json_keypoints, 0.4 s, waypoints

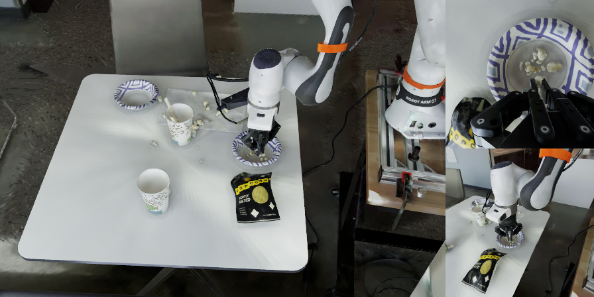R 446 240 34, 1 -1 -100, -70 -71 0, 12. Camera 351 1224 1105, 14 -66 -73, -98 -20 0
{"arm": {"points": [445.7, 240.2, 154.2, 457.6, 250.9, 34.3, 435.4, 228.3, 34.2]}}

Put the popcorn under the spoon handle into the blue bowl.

{"arm": {"points": [451.8, 244.1, 150.9, 470.2, 262.0, 31.0, 434.8, 225.8, 30.9]}}
